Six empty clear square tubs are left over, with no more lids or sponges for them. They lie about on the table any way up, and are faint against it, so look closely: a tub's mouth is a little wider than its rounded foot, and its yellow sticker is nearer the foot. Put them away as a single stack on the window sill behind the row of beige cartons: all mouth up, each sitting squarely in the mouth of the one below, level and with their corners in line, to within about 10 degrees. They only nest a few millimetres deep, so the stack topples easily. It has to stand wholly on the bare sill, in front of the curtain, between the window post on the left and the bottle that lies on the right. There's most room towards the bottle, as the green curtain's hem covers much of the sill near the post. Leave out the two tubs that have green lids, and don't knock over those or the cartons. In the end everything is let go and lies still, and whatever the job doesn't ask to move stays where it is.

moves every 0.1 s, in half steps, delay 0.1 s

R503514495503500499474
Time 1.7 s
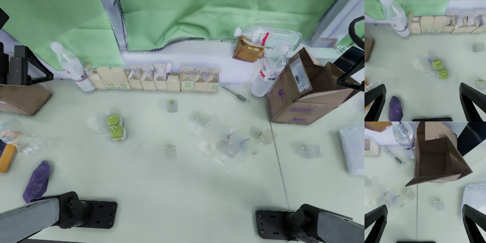C564 R590563306501588547600501496098 L414564312504588547600499494098

R510530490507500500474
R518568474517498500487
R528592459527494499500
R530618443532490500500
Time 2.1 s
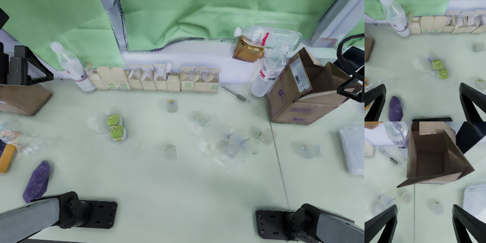C564 R594572304503585552600500494072 L414564312504588547600499494098

R528632442534486499500
R522642443536482500500
R517642446538478502500
R512630455538474502500
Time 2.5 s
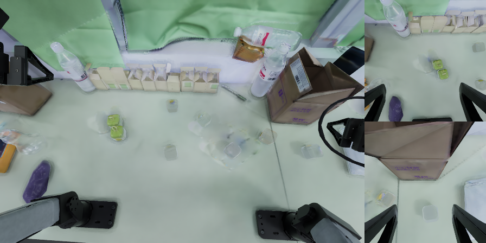C564 R603597293506575566600500491071 L414564312504588547600499494098

R506618463539472503500
R496578478534472499500
R488548489529474500500
R486512503524480497500
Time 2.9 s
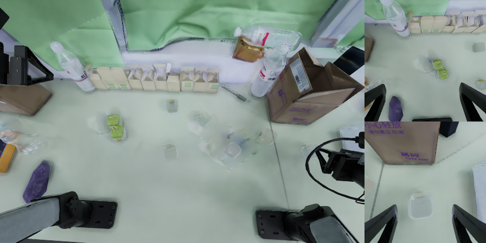C564 R607620285501564576600503496071 L414564312504588547600499494098

R488496507518486495500
R490488508512490496500
R494490505510494500500
R495490504507496500500
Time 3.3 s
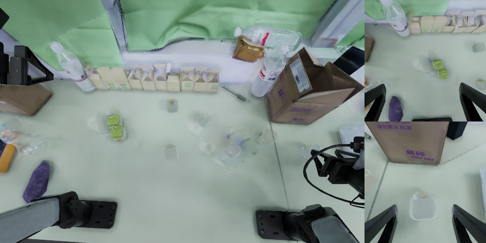C564 R606620285498561579600502501071 L414564312504588547600499494098

R495492504507496500500
R497494505506496499500
R498496503
hold
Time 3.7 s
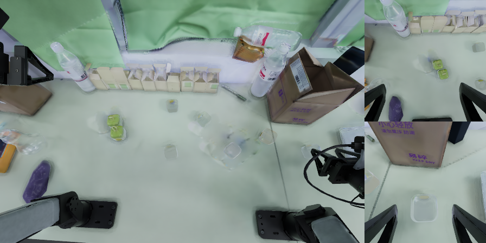C564 R606619286497559581600501503071 L414564312504588547600499494098

hold
hold
hold
R499516504
R499530509499498502500
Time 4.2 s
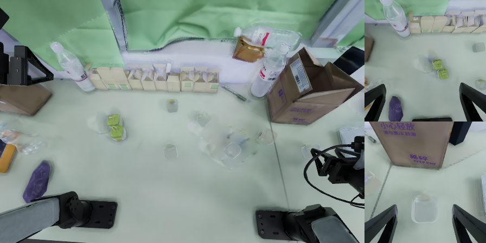C564 R606619286497558582600500504071 L414564312504588547600499494098

R495548514497498505500
R490560518495498507500
R486558517494498508500
R488552514493502510500
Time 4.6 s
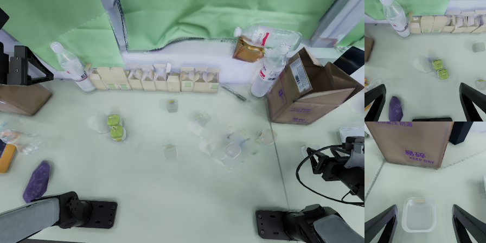C564 R607625289497556583600497506071 L414564312504588547600499494098

R493534507493504510500
R494520501492504509500
R496510499494502505500
R497508501495502504500
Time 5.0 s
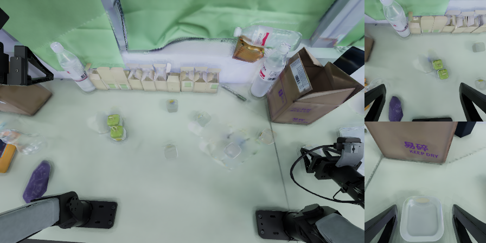C564 R606630290496556582600500505071 L414564312504588547600499494098

R497508501495502504500
R497508501495502504500
R499506502
hold
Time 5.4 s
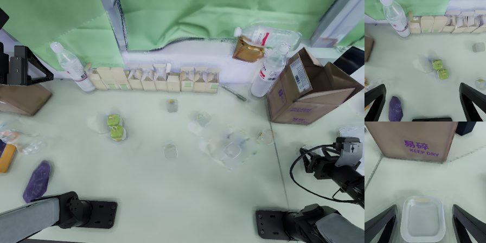C564 R606630290495557582600501505071 L414564312504588547600499494098

hold
hold
hold
hold
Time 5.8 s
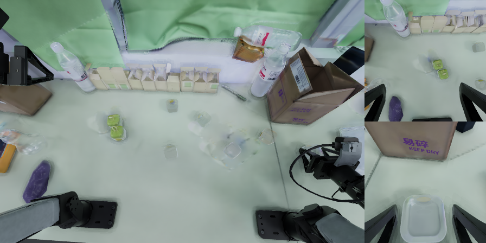C564 R606631290496558581600502504071 L414564312504588547600499494098

R500498500501498498466
R500498500501498498466
R502498501501498498484
R502498501501500498493
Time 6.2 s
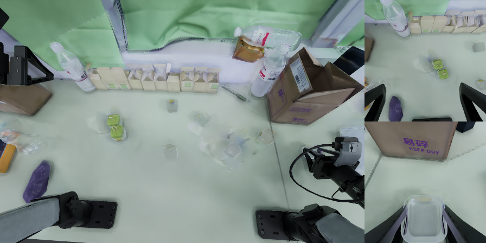C564 R606631290495558581600502504045 L414564312504588547600499494098

R502498501500500500493
R500498500500500500493
R502480501
R502464501
R483426508501494496490
R466392518500488490490
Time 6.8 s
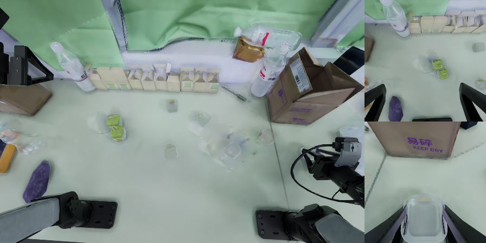C564 R602628289491561579600507505044 L414564312504588547600499494098

R423394532499474484504
R389416538495468487500
R367442545493474493490
R370450552492484497490
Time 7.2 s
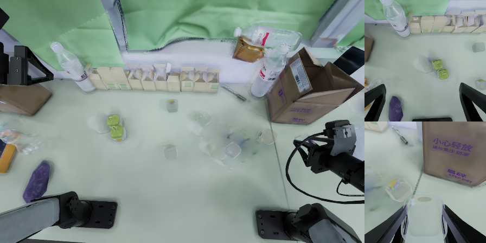C564 R585615294478562575596500528044 L414564312504588547600499494098

R386450575503504502504
R400450596512520508500
R417458615517534514490
R427462627519542518490
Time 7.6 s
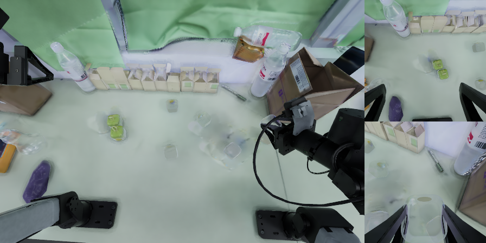C564 R559607307466557575590496544044 L414564312504588547600499494098

R431452632516540516504
R430446631510534514500
R425422631505524511490
R419412629500512507490
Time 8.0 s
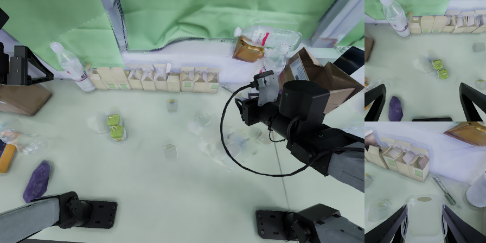C564 R542602327470551580593500536044 L414564312504588547600499494098

R411406626492502504504
R406404623488494504500
R411420623491494503490
R417434625495494507490
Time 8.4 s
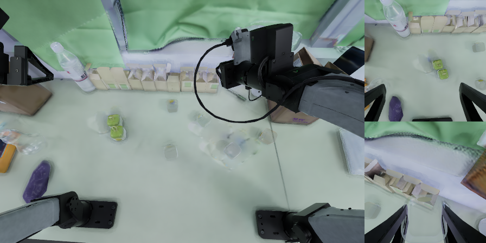C564 R527591348469559575593502536044 L414564312504588547600499494098

R441462597500498507504
R460478569
R479484534502500504490
R489482517
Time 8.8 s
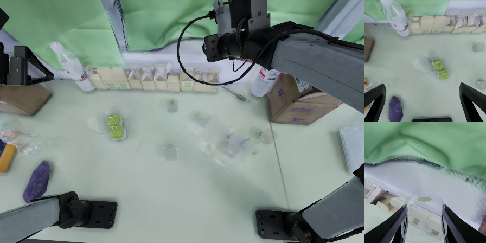C564 R518586364467560573592504538044 L414564312504588547600499494098

R493484507502502504504
R494486505
R494486505501502503490
R494486505
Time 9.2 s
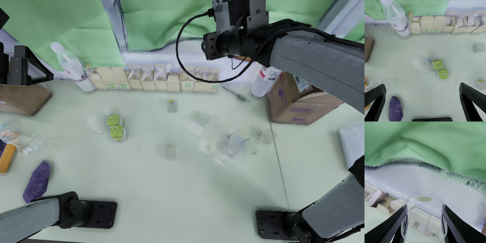C564 R518586364467559573592504538044 L414564312504588547600499494098

R495488504502502501504
R498496503
R501502503500502500490
hold
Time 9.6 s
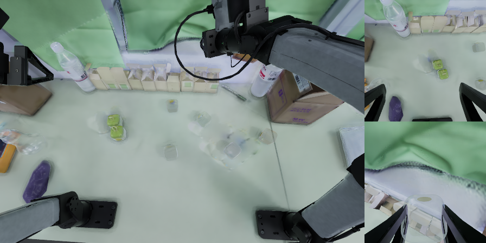C564 R517584365466559574592505538044 L414564312504588547600499494098

R502500501500500500504
hold
R502498501500500500490
R503500507
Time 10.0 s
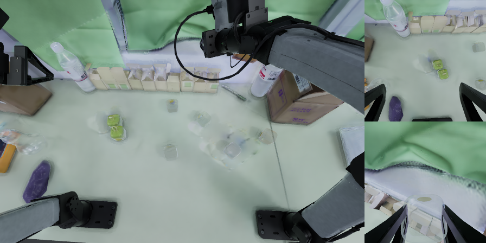C564 R517584365466559574592505538044 L414564312504588547600499494098

R503504514501502498504
R502512533501504498500
R505520549502508497490
R509524562501510496490
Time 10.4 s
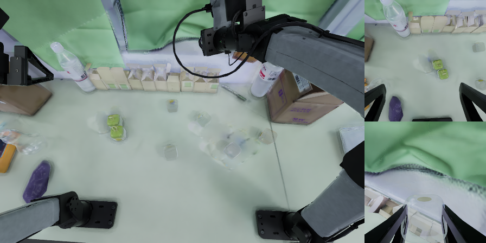C564 R515585368466558574592505538044 L414564312504588547600499494098

R512526564502512494504
R516524555502512497500
R521526544502510497490
R523524533502510497490
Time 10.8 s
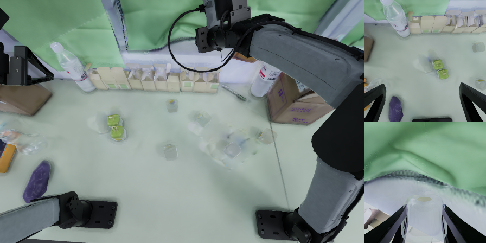C564 R513590376469559575593504536044 L414564312504588547600499494098

R524520529502508497504
R523516520502508497500
R522512517503506499490
R521506515503506499490
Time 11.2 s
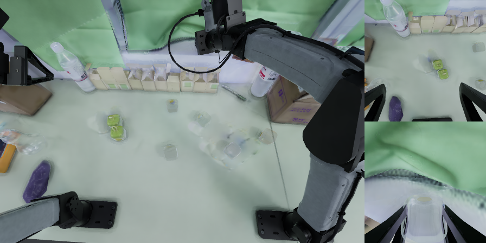C564 R513593379471559575594503534044 L414564312504588547600499494098

R522508510501506498504
R522510507
R522510507499506497490
R522510507
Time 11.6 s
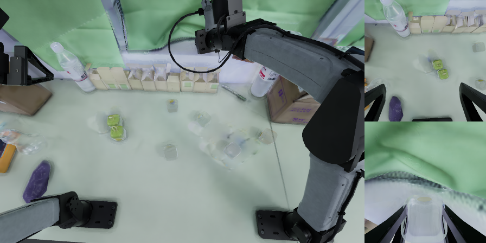C564 R513593379471558576594503534044 L414564312504588547600499494098

R522510507501504498504
R519510508
R513514502497502498490
R507516497
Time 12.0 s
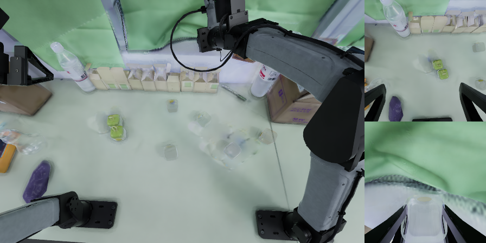C564 R516592381473557578595503532044 L414564312504588547600499494098

R502516494497500498504
R501512496
R499506497498500499490
R497496501
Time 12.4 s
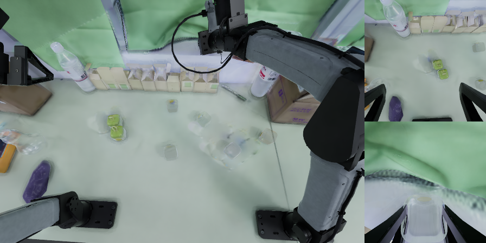C564 R516595380473559576595502531044 L414564312504588547600499494098

R497494501502500501504
R497494501
R497494501502500501490
R497494501
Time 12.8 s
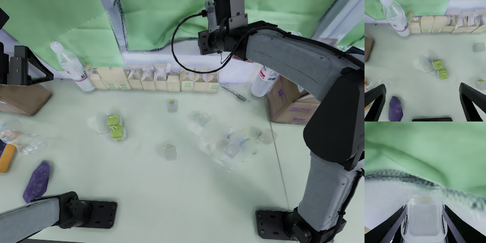C564 R516595381474559576595502531044 L414564312504588547600499494098

R497494501502500501504
R497494501
R497494501500498500490
R498496499
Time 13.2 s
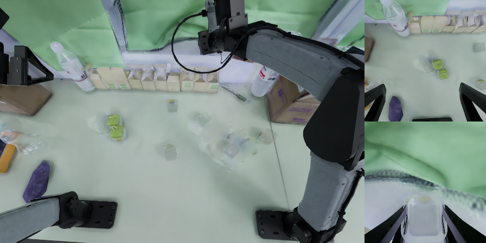C564 R516595381474559577595502531044 L414564312504588547600499494098

R497496501500498500504
R497496501500500500522
R497496501500500500521
R499496502500500500512
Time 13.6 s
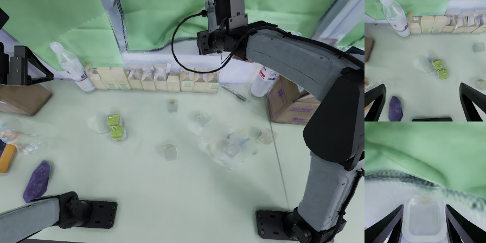C564 R516595381474559576595502531059 L414564312504588547600499494098

R499494502
R499496502
hold
hold
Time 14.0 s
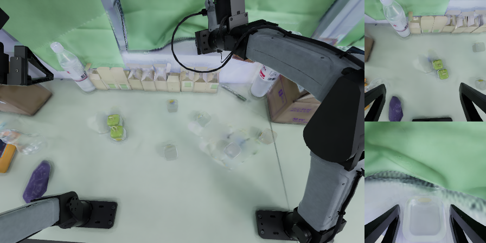C564 R516594381474559577595502531065 L414564312504588547600499494098

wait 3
R505498486500500500507
R510494471500500500507
R524490429
R540470392502502501500
R557462364499518504500
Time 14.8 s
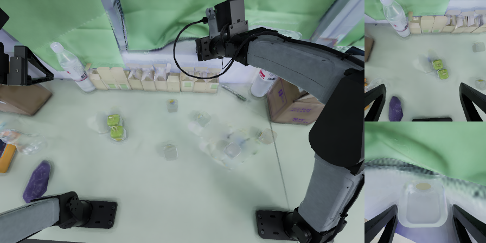C564 R520598372475562574595501531071 L414564312504588547600499494098

R563480354494532505500
R572512353488550507500
R580540358487560505500
R594550363488568504500
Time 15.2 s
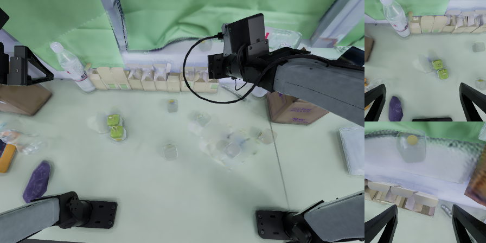C564 R530600349488567573599503513071 L414564312504588547600499494098

R603550364493570503500
R610540367503570499500
R614534369509570497500
R617534372516568494500
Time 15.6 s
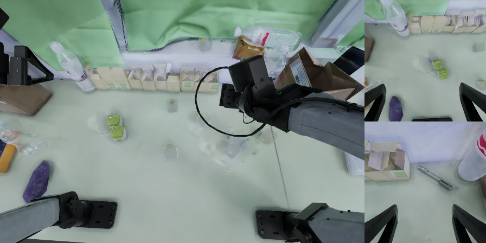C564 R543609329510572569599500486071 L414564312504588547600499494098

R620534374522566493500
R619530383526560491500
R613524391528554490500
R589514420527542492500
